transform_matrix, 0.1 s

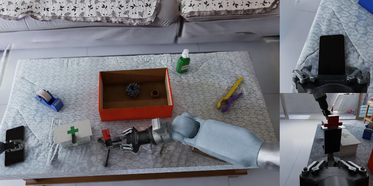R 449 96 65, 0 91 -41, 100 0 0, 16. L 472 477 15, 33 7 -94, 19 -98 -1, 92. Camera 116 -3 967, 52 -2 -85, -5 -100 0
right matrix: -0.003 1.000 0.002 0.449 0.415 -0.001 0.910 0.096 0.910 0.004 -0.415 0.065; gripper: 0.016
left matrix: 0.925 0.192 0.329 0.472 0.178 -0.981 0.073 0.477 0.337 -0.009 -0.941 0.015; gripper: 0.092

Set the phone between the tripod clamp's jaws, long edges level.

right gripper: 0.000
left matrix: 0.926 0.182 0.330 0.474 0.169 -0.983 0.069 0.472 0.337 -0.008 -0.941 0.010
